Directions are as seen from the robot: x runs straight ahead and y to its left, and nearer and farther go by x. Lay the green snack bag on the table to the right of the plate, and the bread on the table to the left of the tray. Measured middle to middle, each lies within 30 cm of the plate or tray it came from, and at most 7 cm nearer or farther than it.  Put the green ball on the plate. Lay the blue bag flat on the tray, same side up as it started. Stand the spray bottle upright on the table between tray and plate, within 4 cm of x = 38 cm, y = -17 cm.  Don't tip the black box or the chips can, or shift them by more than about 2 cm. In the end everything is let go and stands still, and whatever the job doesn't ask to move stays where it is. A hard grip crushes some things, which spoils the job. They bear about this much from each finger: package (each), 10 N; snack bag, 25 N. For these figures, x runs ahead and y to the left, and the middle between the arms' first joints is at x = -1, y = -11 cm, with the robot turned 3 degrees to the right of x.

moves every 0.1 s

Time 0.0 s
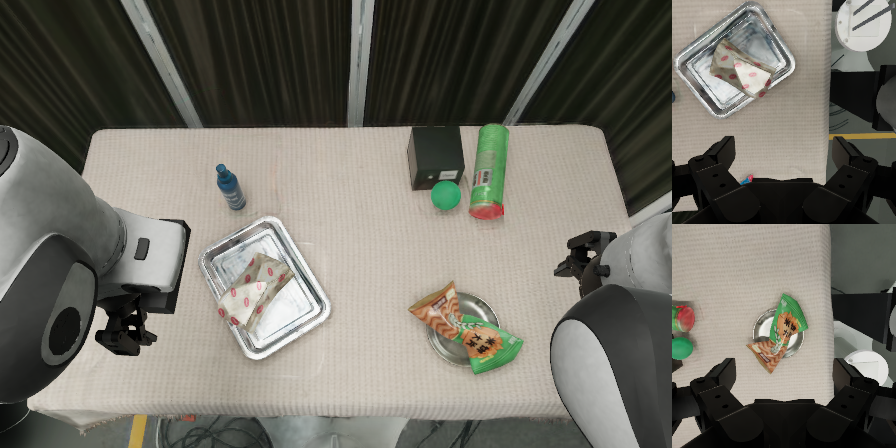C567 R563638277501600503490503401085e553557157 L437644281500600496494496400085e430556166

R498511502500503500500 L504512505500493500500
R495523503500505500500 L508524510500487500500
R491542505499510500500 L515544518501476501500
R486559506498514501500 L520561523500468501500
R482574507497517501500 L522574526500462501500
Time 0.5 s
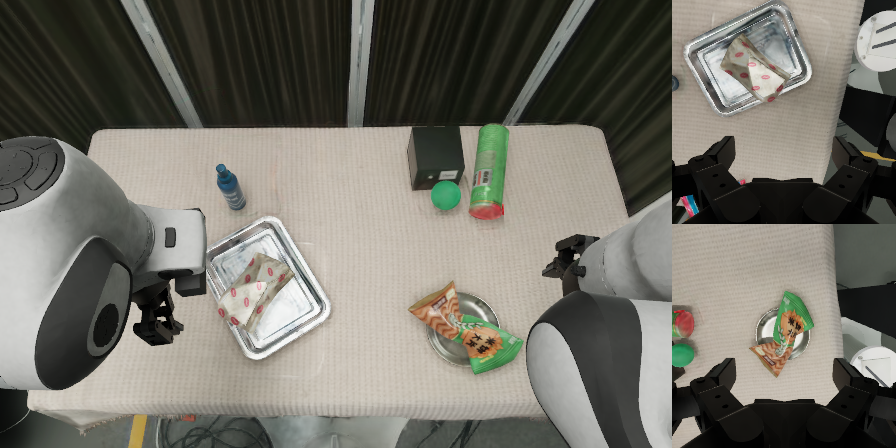C567 R562648279501600504482504402085e553555161 L441653286501600499517499401085e431554173

R481583508497519501500 L522580528499459501500
R481587508497521501500 L521582529499457500500
R481589509496521501500 L522581530499457500500
R483583508496520501500 L522579530499458500500
R485577509496519501500 L523577530499459500500
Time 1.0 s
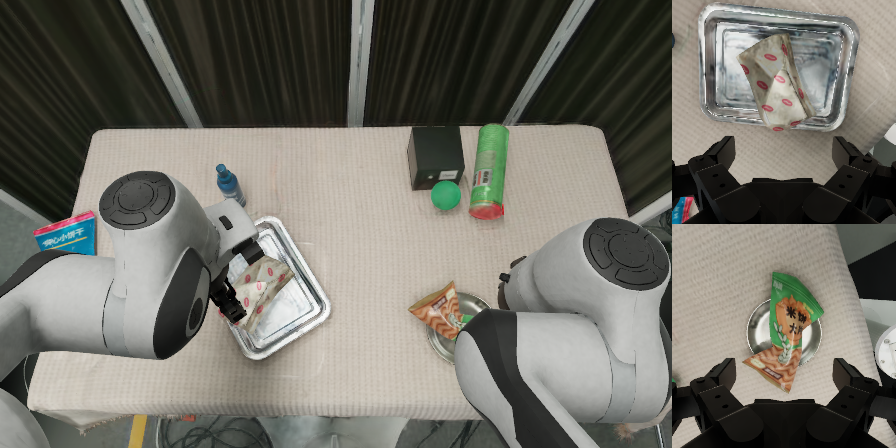C567 R555676282501600503461503408085e552549182 L449680295500600500563501423085e436549200

R487564508497516501500 L520565528499465499500
R489553507497514501500 L517555526499471500500
R493535504498510501500 L510536520500481500500
R496519504498506501500 L505521515500489500500
R498508504499504501500 L502510510500494500500
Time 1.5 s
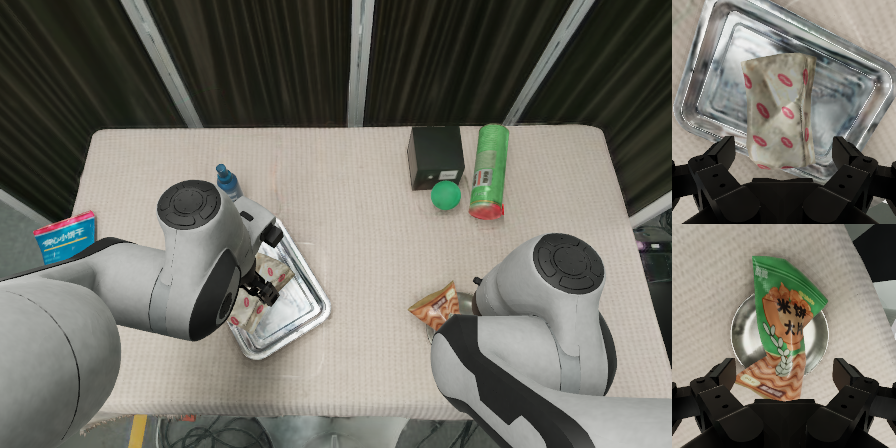C567 R552692283500600500450500413085e553548200 L454696301500600499582500443085e436551222

R499502504499503500500 L500504506501497500500
R499501504 L499502504
R499502502 L499503502
R499503501 L499503501
R499503500 L499503501
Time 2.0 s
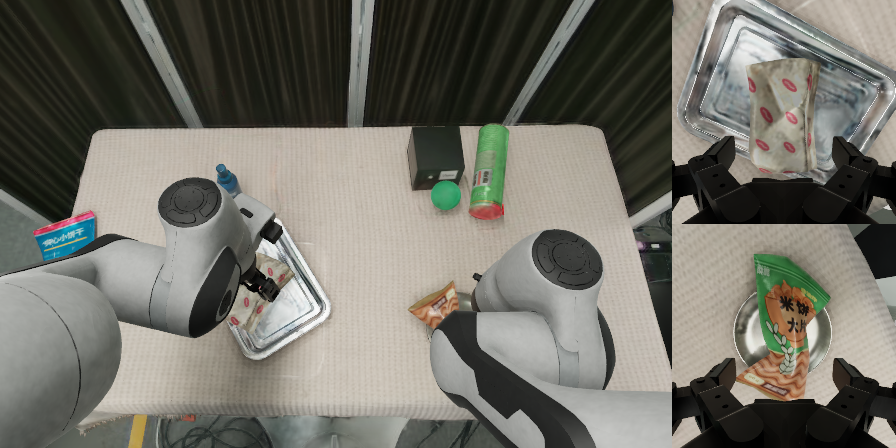C567 R552692284500600500448501414085e553549201 L454696303500600500584500445085e435551223

R499502500 L500503500
L500502500
hold
hold
hold
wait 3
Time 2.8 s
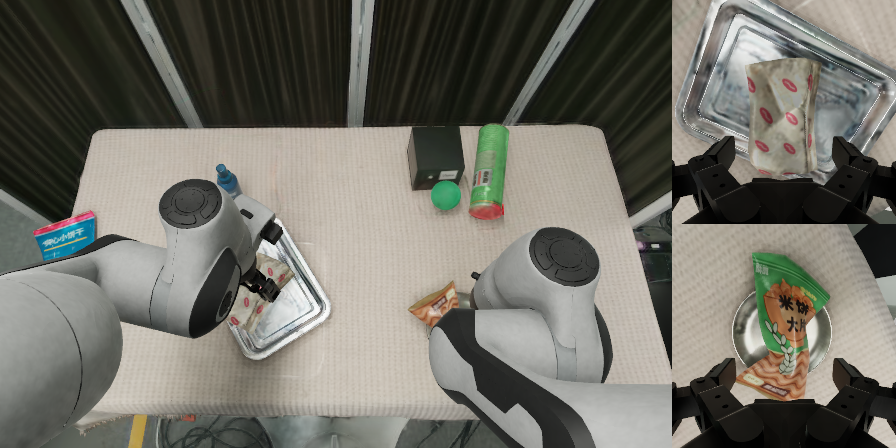C567 R551693285500600499448500415085e553549203 L454696303500600500584500445085e435551224

hold
hold
R500511499 L500511502
R500523498 L500522503
R500535498 L500534503
R500545499 L499544502
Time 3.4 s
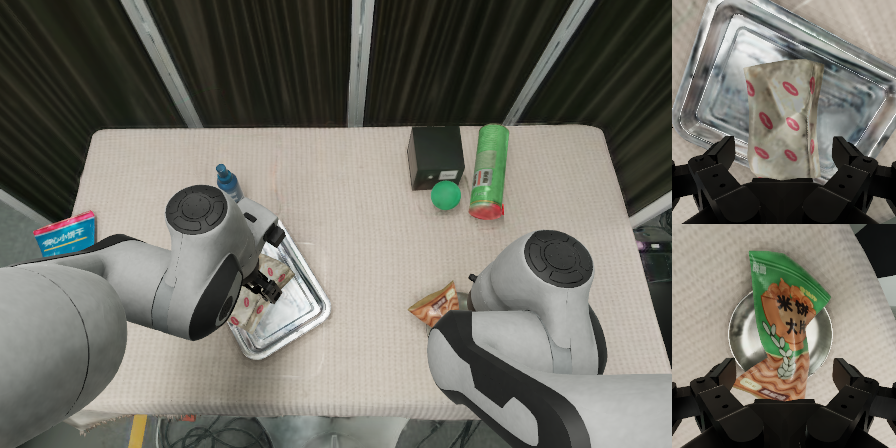C567 R551697284500600499448499415085e554550207 L454701303499600502583502444085e434553229

R500549499 L499547502
R500550499 L499547503
R500542500 L501539503
R500535502 L502532503
R501522504 L502520503
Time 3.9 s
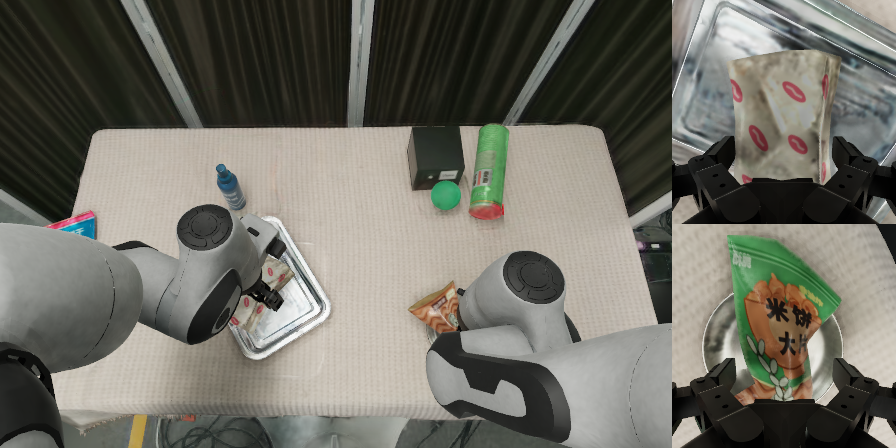C567 R551711283501600498448498415085e556554223 L454715303500600500583500445085e433559242

R501513506 L501511504
R501506506503499500467 L500504503500499501490
R500503505503499500467 L500501503500499501490
R500502503503499500469 L499500502500500501493
R500503502502499500479
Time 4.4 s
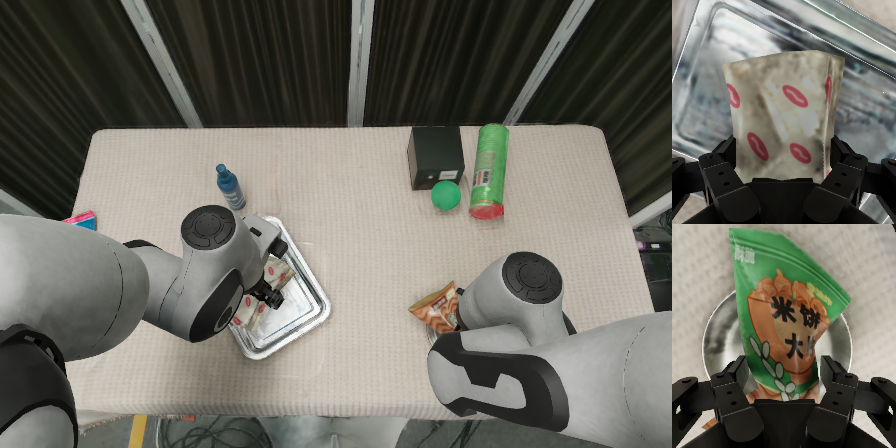C567 R551713284500600499448499415059e557555226 L454716304501600500584500445075e433561245

R500503501502499500488
R500503499
R500503498
R500502498
R500501498
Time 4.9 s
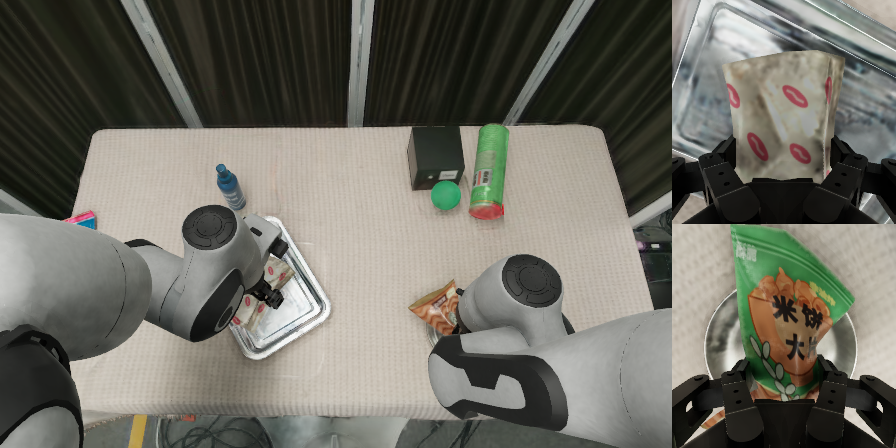C567 R551713285500600500449500414052e557555227 L454716304500600500583500445075e434561245

R500500498
R500500498
R500499498
R500499498
R500491499 L500493499
R500484499 L500486499
R500470499 L500472499
R500457499 L501459499
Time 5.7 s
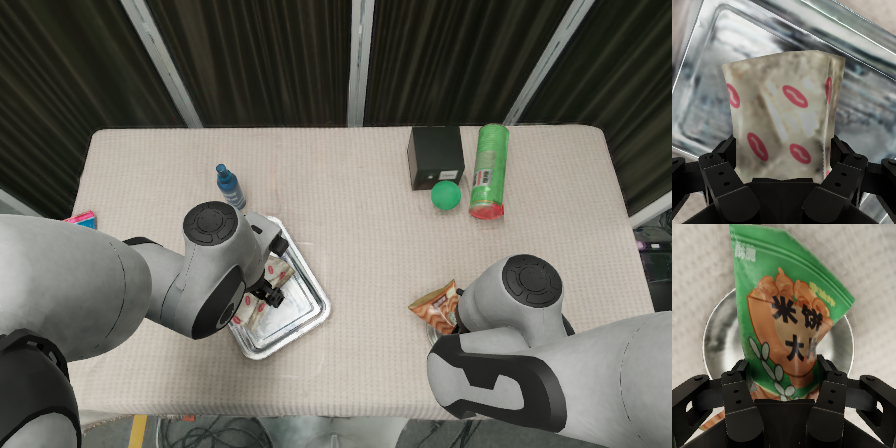C567 R551712284500600500447500415052e557555225 L455715304500600499584500446075e434560243

R501451499 L499453499
R503450498 L497452498
R504462496 L495464495
R504474495 L494477493
R503485494 L494488490
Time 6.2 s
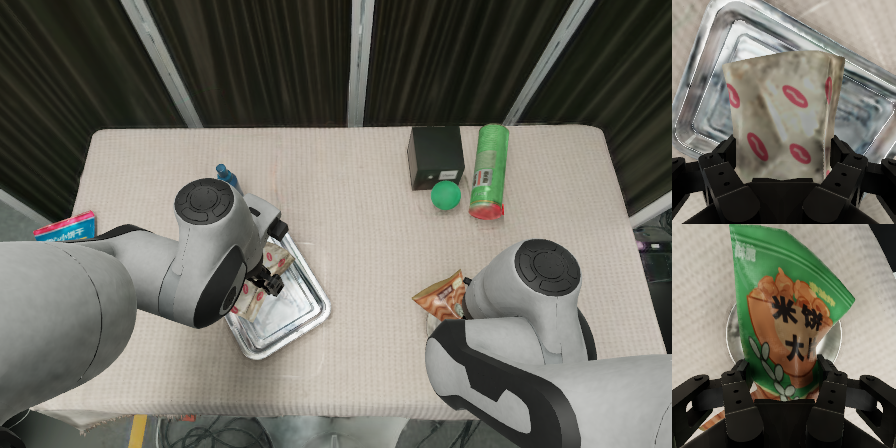C567 R551700285501600501447501415052e554550212 L455703306499600500585501447075e434555233

R502491494 L495494490
R501493495 L496496490
R501493497 L496496492
R501493498 L496495493
R502493499 L497495496
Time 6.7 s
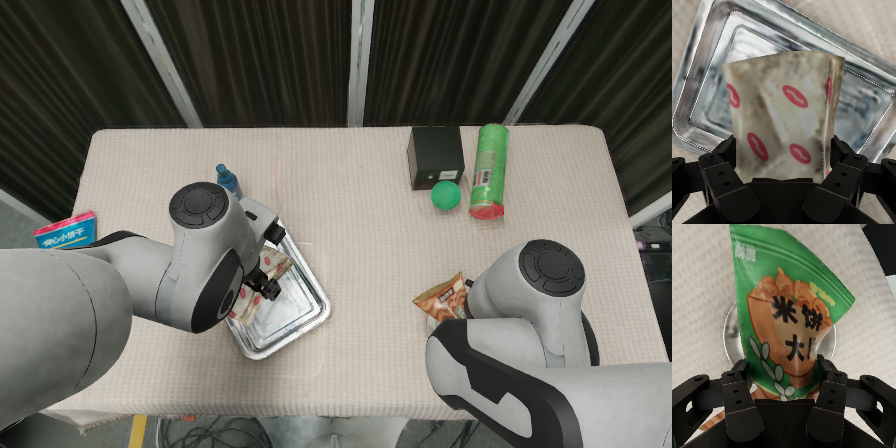C567 R551699284500600500448500414052e554550210 L454703304500600499584500445075e434554232

R501495500 L499495498
R501498499 L500497499
hold
hold
R499502500 L501502501
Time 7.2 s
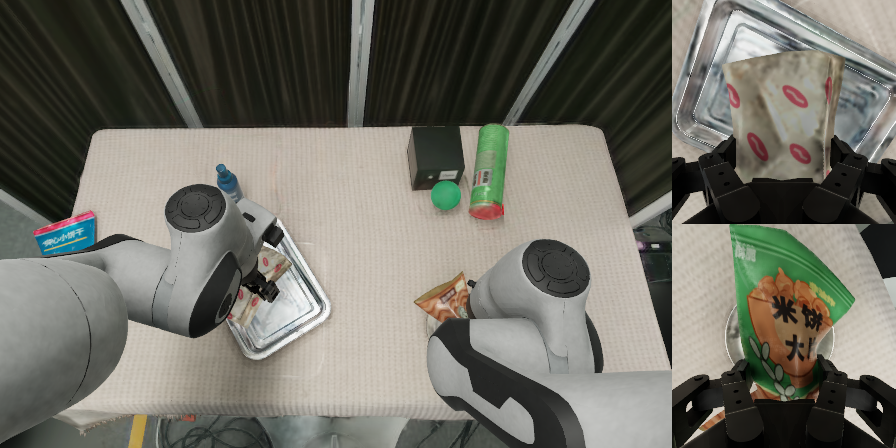C567 R552698284500600500449500414052e554549208 L454701303500600500583500445075e434553229

R499502501 L501502501
R499501502 L501502502
R499501502 L501502502
R499501502 L501502502
R499501502 L501502502
R499501502 L501502502
R512503502500505500500 L489502499500504500500
R526505503500510500500 L477502497500508500500
R548507503500518500500 L457502493500515500500
R565510504500525500500 L440501489500520500500
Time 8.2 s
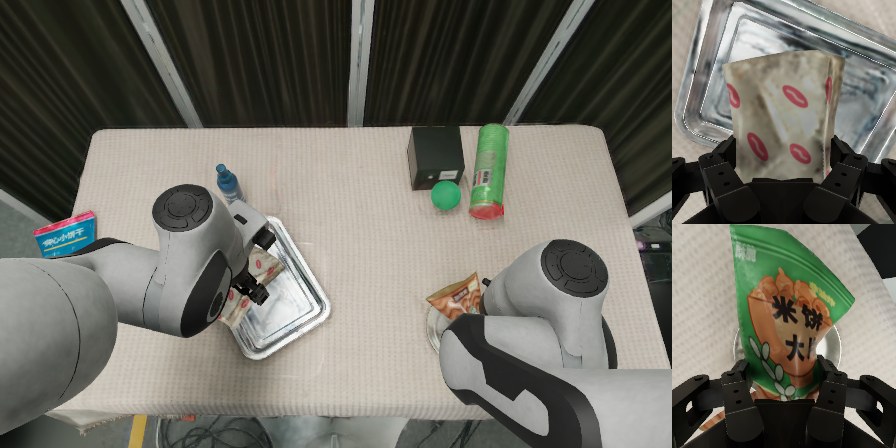C567 R559698283500600500441500419052e555550209 L448702303500600499578499437075e433553229

R576514505500528500500 L426500486501525500500
R581517506500530500500 L418498483502528500500
R572523508500528500500 L421502483502529500500
R563527509500525499500 L427507483503528500500
R542532509499519499500 L445517487503525500500
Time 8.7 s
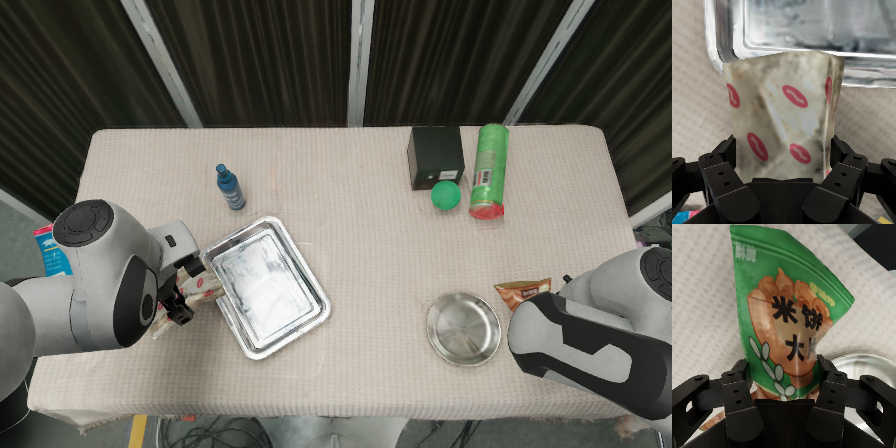C567 R585703283499600501418499443052e563552215 L419704298501600498553498415075e426553228

R526535509499514499500 L461526490502522500500
R513533508499509499500 L479532494502517501500
R507529507500505499500 L491534498501514501500
R505520507500503499500 L497530501501509501500
R505513506500503498500 L499525503501506500500
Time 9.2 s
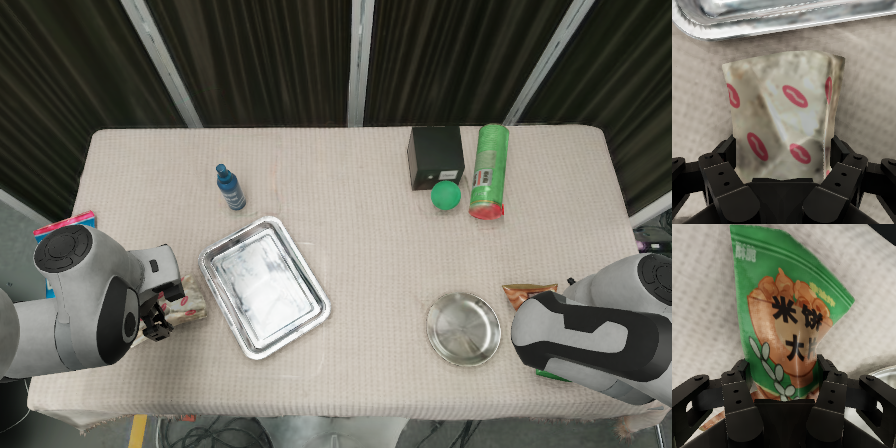C567 R589712284499600500413498450052e568556225 L411713294501600499538499407075e421556235

R505507506500503498500 L499516505501504500500
R505504506 L498509507501503501500
R504503506 L498505507502502501500
R504503505 L497502507502502501500
R503503504500501499526 L498502506502502501510
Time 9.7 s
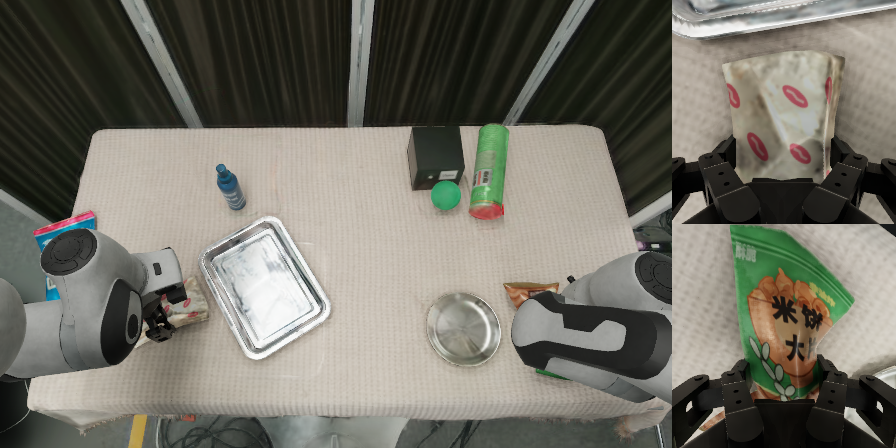C567 R590712285500600500413500452053e568556227 L412716295501600499537499407076e419558239

R502503503500500499526 L498502505502502501510
R501503501500500500524 L499502504501501501507
R500502500500500500515 L499502502
R500501499500500500506 L500501502
hold
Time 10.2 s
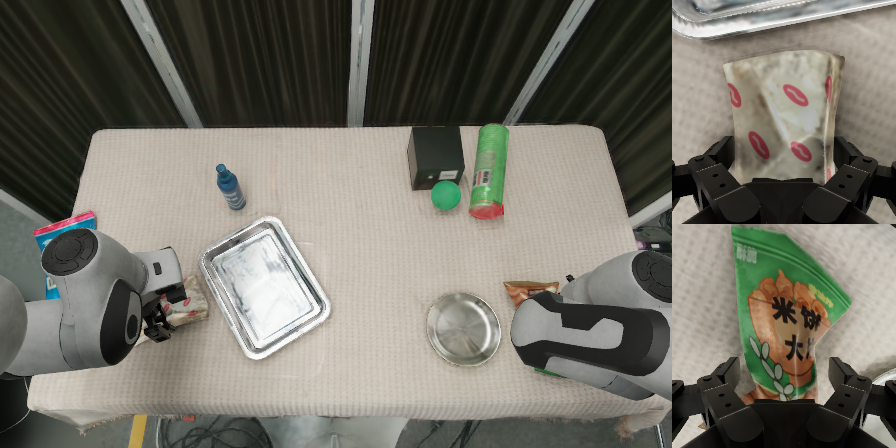C567 R590713285500600500412500452078e569557228 L411717296500600500535500406085e419558239

hold
hold
hold
hold
hold
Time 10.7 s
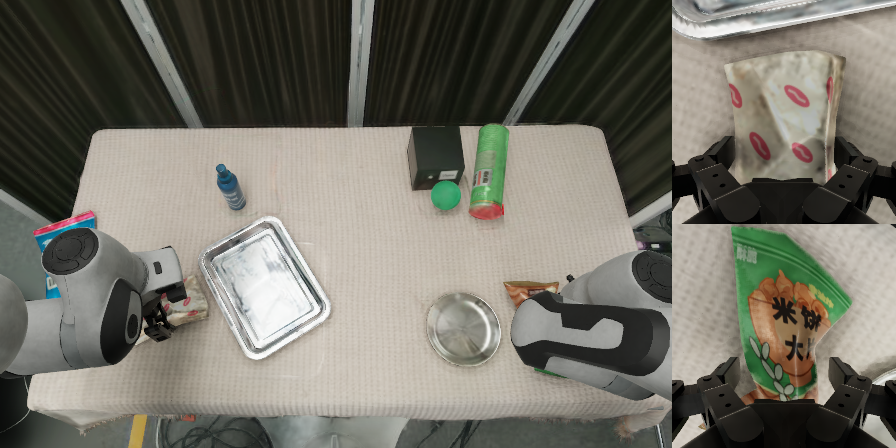C567 R590713285500600500412500452078e569557228 L411717296500600500535500406085e419559240

hold
hold
hold
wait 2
R499486500 L501488499
R499473500 L501476499
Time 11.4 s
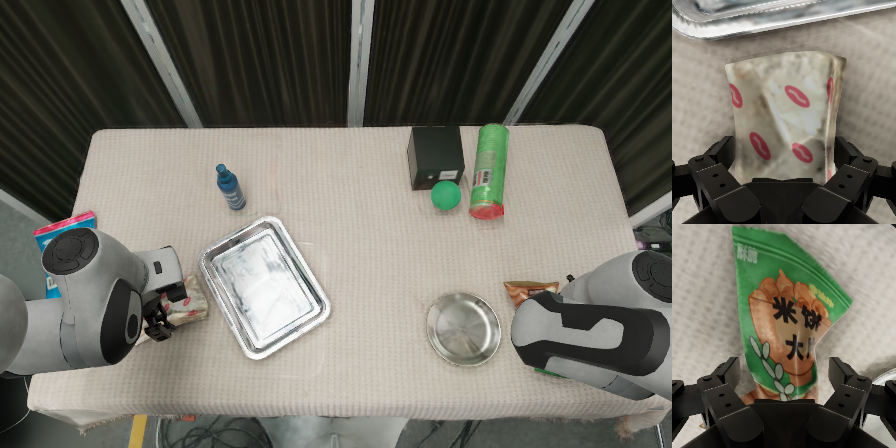C567 R590713285500600500412500452078e568556227 L411716296500600500536500407085e420558238

R499458499 L501461499
R499446497 L500449498
R483444499500498501477 L488445498500501500470
R467446501500495501477 L475445498500502500470
R441462504500491502480 L452459500500503499474
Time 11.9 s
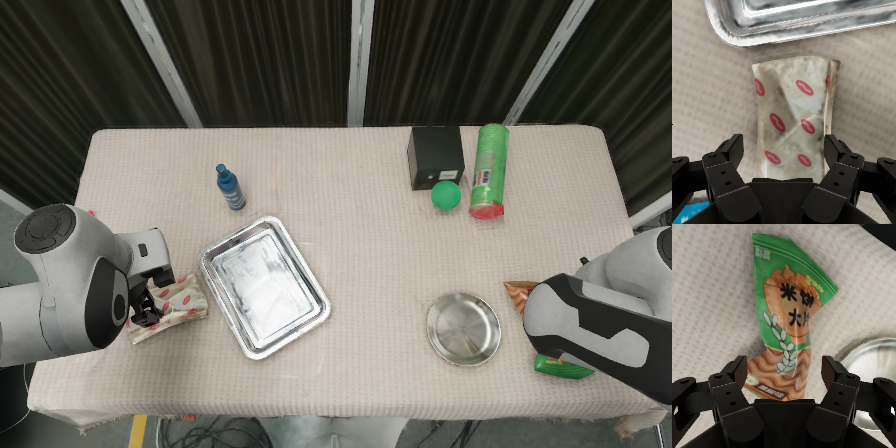C567 R588697289501600501414501449061e563551215 L408702299499600501536501407066e423553228

R421476507500488503489 L435473504500503498484
R409490508500487504500 L423488508499503497494
R406498509499486504500 L418498512499503496500
R408502510499486504500 L418505516499504495500
R411503512499486504500 L420510519499504495500
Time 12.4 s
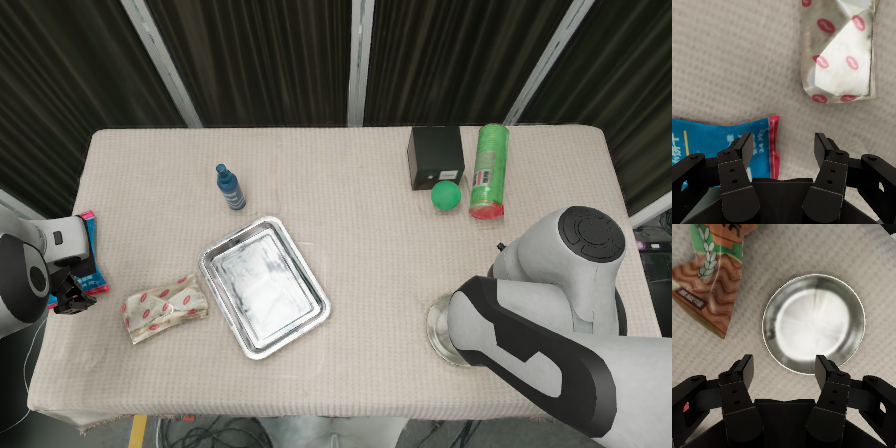C567 R555693294498600503425500433055e555550211 L379696303499600502535503406055e417553227

R412504517500486504500 L421512521499504495500
R412505521500486504500 L421513523499504494500
R411507524500487504500 L426512523499504494500
R410509525499487504500 L431510523499504494500
R409510526499486504500 L444509520500504495500
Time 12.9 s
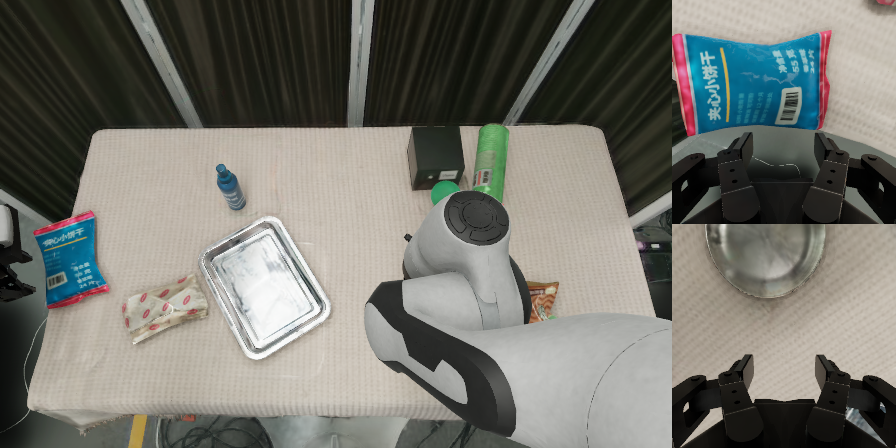C567 R522693300494600504440499420055e550552217 L350698309501600501533501406055e405561236

R410511527499486504500 L456507518500504495500
R410511527499485503500 L475506513501503495500
R410511527499485503500 L489504509501503495500
R409511526499485503500 L499502506501503495500
R409511525498486503500 L503500503501502496500
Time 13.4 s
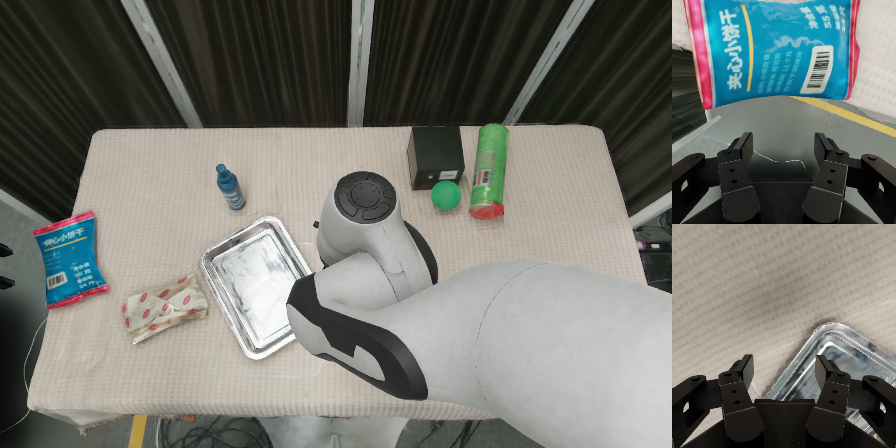C567 R490695308489599505457500410055e543558230 L340700312501600501532500405055e399566241

R409510525498486503500 L504499502501502496500
R409510526498486502500 L504498502501502496500
R409510527498485502500 L503498502501502496500
R408510527498485502500 L502499501
R408511528498485502500
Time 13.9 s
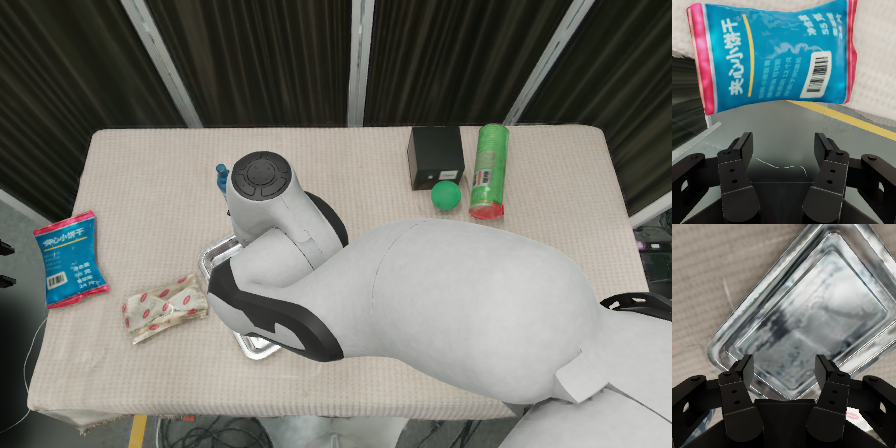C567 R457696315486599504475501403055e532569242 L341700312505600502530500405055e399566241

R407511529498485502500
R407511529498484502500
R406511530498484502500
R411511529498484503500
R416511529499484503500
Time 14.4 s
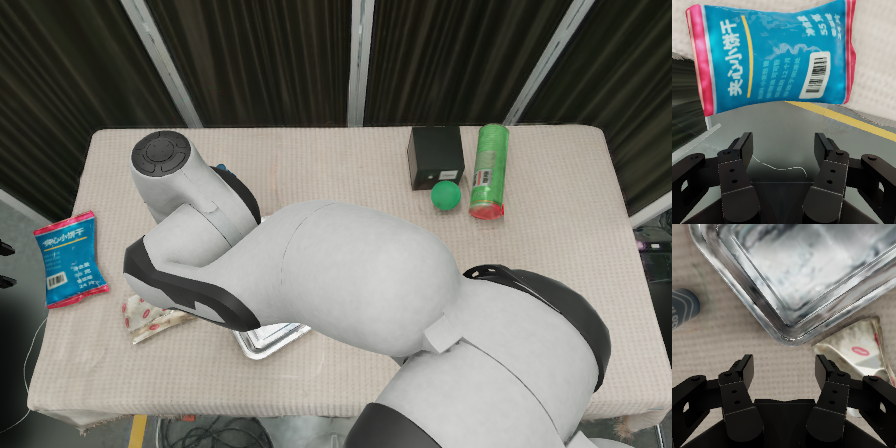C567 R425697322483599502493501400055e518586251 L341700312506600502530500405055e398566240

R431510527499487503500
R444509524498489502500
R464508519498492502500
R479505516498495501500
R490503512498496501500
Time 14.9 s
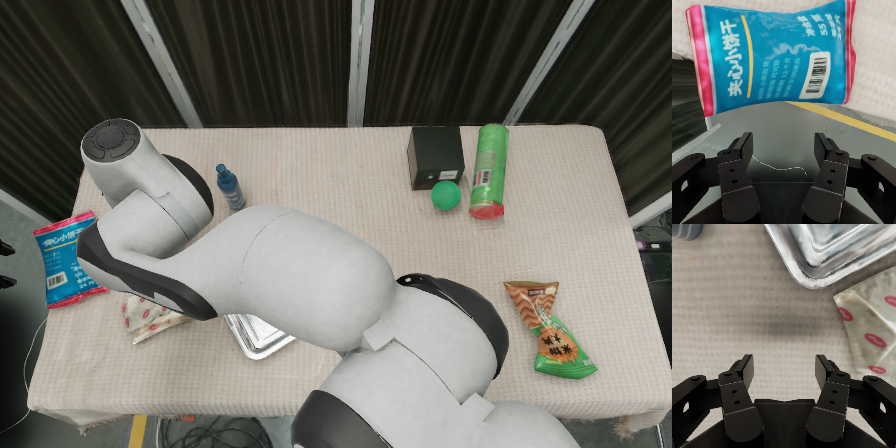C567 R409700327482598501502501400055e508603254 L341700312506600502530500405055e398566240

R495501509498497501500
R497500506498497501500
R497499504498497501500
R497499502499498501500
R497499501
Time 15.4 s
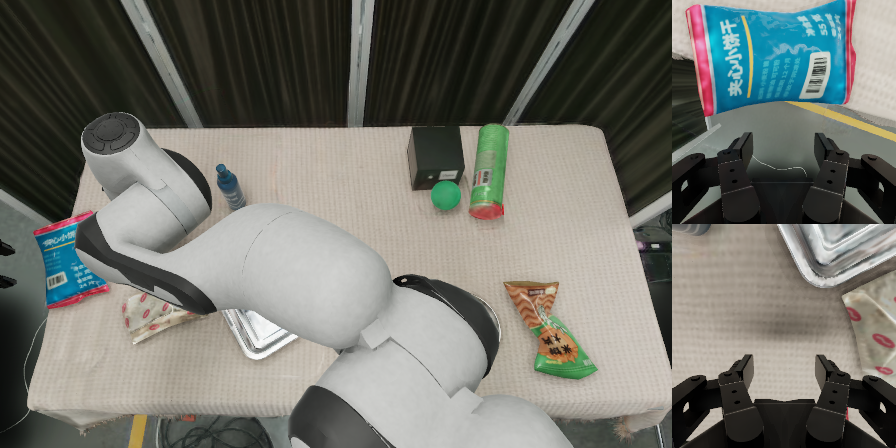C567 R408700329482598500504501400055e507606255 L341700312506600502530500405055e398566240

R498499501
hold
hold
hold
hold
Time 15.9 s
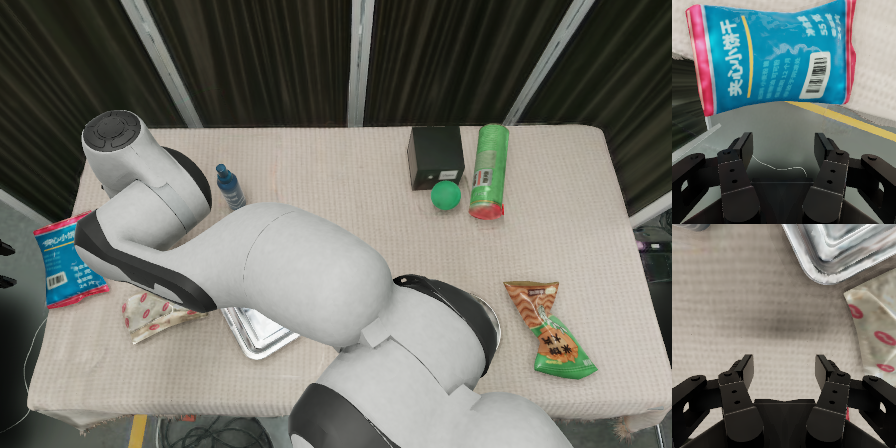C567 R408700329481598499504500400055e507607255 L341700312506600502530500405055e398566240

hold
hold
R501500498
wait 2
R501511499500498500500 L500511499500498501500
R501522500 L500523498500497501500
R500533500500497500500 L500533498500497501500
R499540502 L500540498
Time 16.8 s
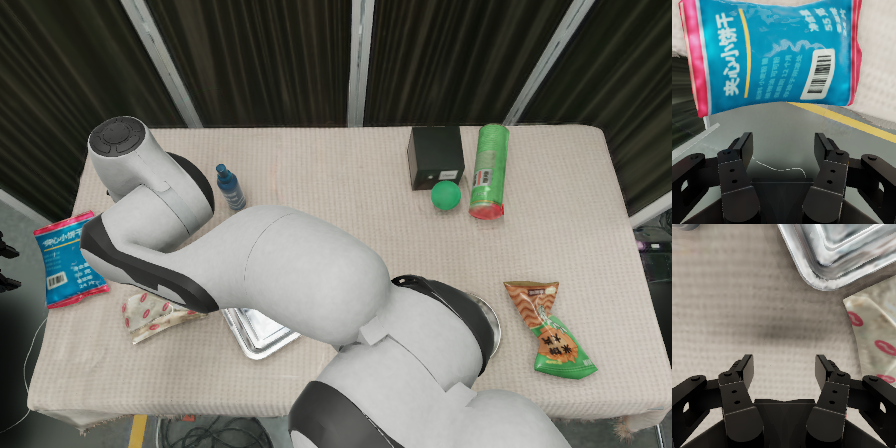C567 R409705328482598497506498400055e507609255 L341705312505600502531500405055e397568242

R498537504 L501537499
R496532507 L500531500
R496524509 L507518504
R495518510503500501500 L515508509
R495510510503500501500 L524501514501502500500
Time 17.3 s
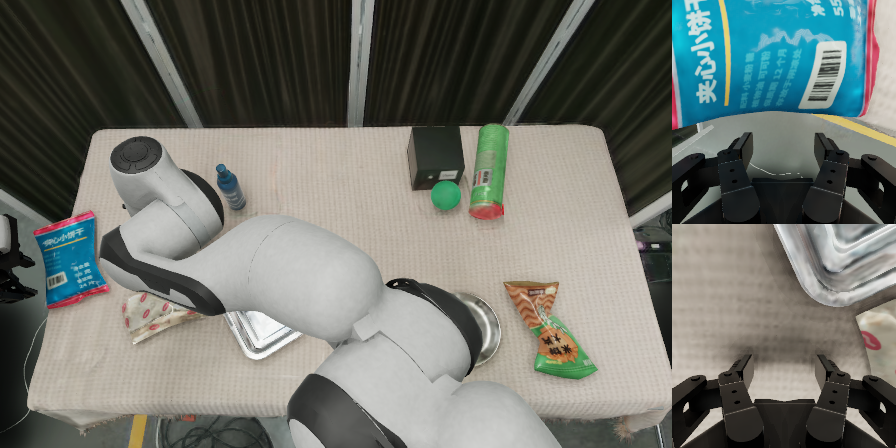C567 R409716327482598495507497400055e506615257 L343714312506600501532499405055e394572246

R494505509503500501500 L533499518501504499500
R494502508504500501500 L541498520501507499500
R495502507503500501500 L546499520501508498500
R495502506503500500500 L549499519501509498500
R495502506503500500500 L551498517501510498500
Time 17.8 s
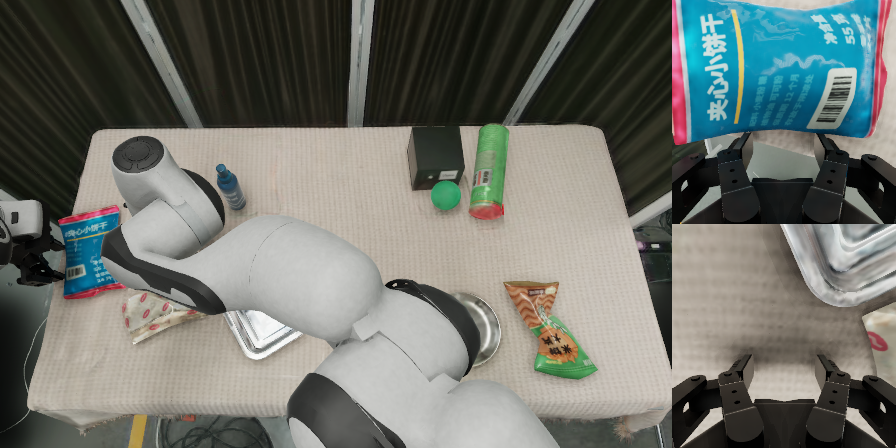C567 R409717328481598496507497400055e506616257 L356715320509600502523500403055e397572249

R495502506503500500500 L551498516501511498500
R497502505 L551497515500511499500
R498502503 L547496513500512499500
R500501502 L544496511500511500500
L527498504500509501500
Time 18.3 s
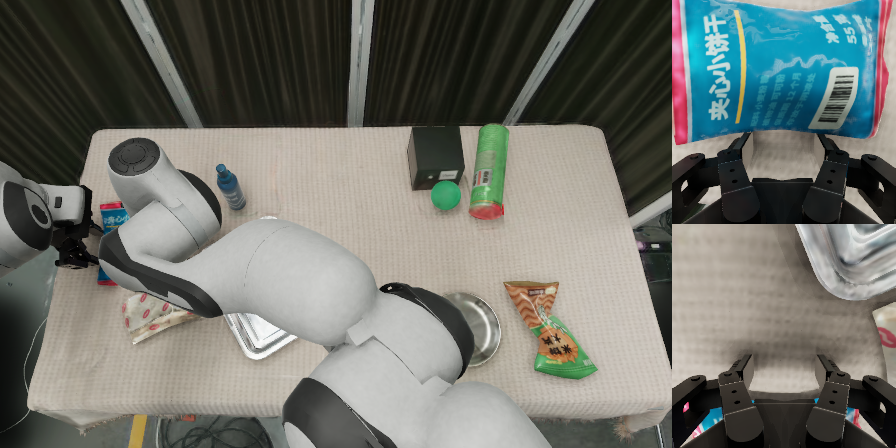C567 R408717329481598498507500400055e505618256 L373715328511599501511500401055e401572251

L512501498500506501500
L501504494500504501500
L497506492500503501500
L497506493500503501500
L498505494500503501500
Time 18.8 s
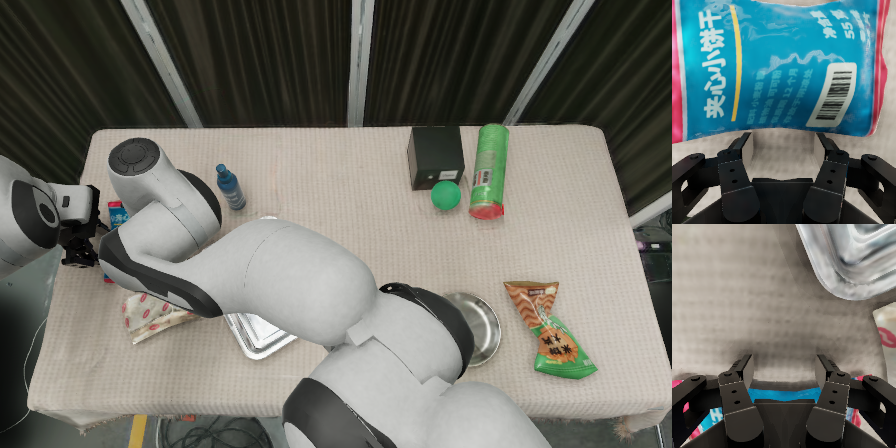C567 R408717329481598498507500400055e505618256 L375716328512599501509500400055e402572252

R498501500 L502504495500503502500
R495501500 L505504495500503502500
R492501499 L508504496500503502500
R489501499 L512504496500503502500
R487501497 L514504496500503502500
